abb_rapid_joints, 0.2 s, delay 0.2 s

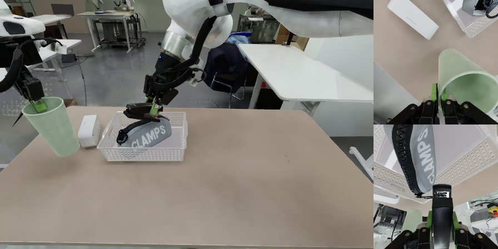R joints 16 33 28 -76 21 104 85, 475 120 185, -37 41 -83, -74 -67 0, 27. L joints -9 -24 9 -130 0 104 33, 416 406 223, -5 -7 -100, -52 -85 8, 5. Camera 21 9 484, 78 -1 -62, 1 -100 2
T_ROB_R: MoveAbsJ [15.9,32.9,28.0,-75.6,20.6,103.8,84.6], vmax, fine, tool0;
T_ROB_R: g_MoveTo 27.3;
T_ROB_L: MoveAbsJ [-8.5,-24.1,8.8,-130.4,0.5,104.3,32.8], vmax, fine, tool0;
T_ROB_L: g_MoveTo 4.7;

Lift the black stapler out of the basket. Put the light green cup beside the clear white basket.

T_ROB_R: MoveAbsJ [13.6,34.5,30.1,-74.7,26.8,102.9,82.8], vmax, fine, tool0;
T_ROB_R: g_MoveTo 0.2;
T_ROB_L: MoveAbsJ [-8.9,-24.3,10.0,-136.9,1.7,110.8,39.3], vmax, fine, tool0;
T_ROB_L: g_MoveTo 0.4;
